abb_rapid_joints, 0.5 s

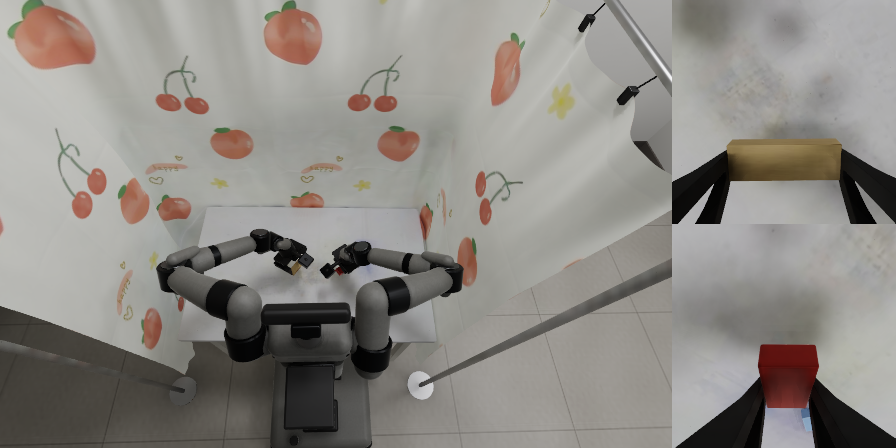R joints -50 53 -80 -117 -27 23 -61, 337 -108 87, -2 4 -100, 81 59 1, 28. L joints -55 51 -78 -109 -8 9 -60, 339 78 115, -18 -25 -95, -81 58 0, 71. Camera -199 -46 1370, 50 -2 -87, -2 -100 1
T_ROB_R: MoveAbsJ [-50.1,53.1,-80.4,-117.1,-27.0,23.3,-61.2], vmax, fine, tool0;
T_ROB_R: g_MoveTo 28.5;
T_ROB_L: MoveAbsJ [-55.1,50.9,-77.8,-109.1,-7.7,8.6,-60.4], vmax, fine, tool0;
T_ROB_L: g_MoveTo 71.4;

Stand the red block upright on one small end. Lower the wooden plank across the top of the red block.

T_ROB_R: MoveAbsJ [-43.6,53.8,-69.7,-115.3,-10.4,29.6,-56.9], vmax, fine, tool0;
T_ROB_R: g_MoveTo 17.8;
T_ROB_L: MoveAbsJ [-53.7,38.4,-67.8,-86.3,-15.6,-22.4,-73.4], vmax, fine, tool0;
T_ROB_L: g_MoveTo 60.4;
